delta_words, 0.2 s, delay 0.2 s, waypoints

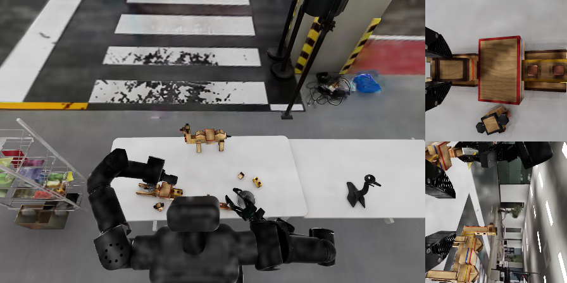R 117 1182 413, -67 1 74, 74 -1 67, 47. L -344 1318 506, -25 97 4, -15 0 -99, 31. Camera 1429, 1 85 53, 100 -2 0

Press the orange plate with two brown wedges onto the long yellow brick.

R down 1 near 1 tipnear 1 open 1 L right 1 up 1 tipaway 0 close 15
